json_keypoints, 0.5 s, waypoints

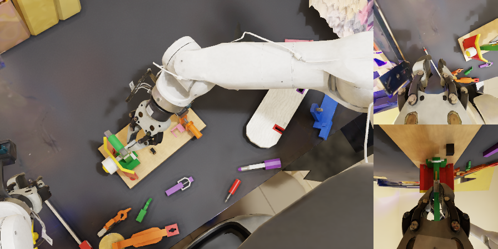R 445 32 96, -8 70 -71, -99 -10 1, 12. L 468 246 177, 47 -17 -87, -35 -94 0, 15. Camera 208 46 1001, 22 -15 -96, -56 -83 0
{"right": {"points": [454.2, -51.9, 181.1, 460.7, 34.1, 96.1, 428.9, 30.7, 96.3]}, "left": {"points": [411.5, 266.5, 281.3, 461.5, 229.3, 177.2, 473.6, 262.2, 177.2]}}

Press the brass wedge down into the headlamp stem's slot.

{"right": {"points": [454.0, -51.6, 181.0, 467.0, 35.0, 95.9, 422.1, 30.2, 96.1]}, "left": {"points": [411.5, 266.5, 281.3, 461.2, 228.8, 177.2, 473.7, 262.6, 177.2]}}
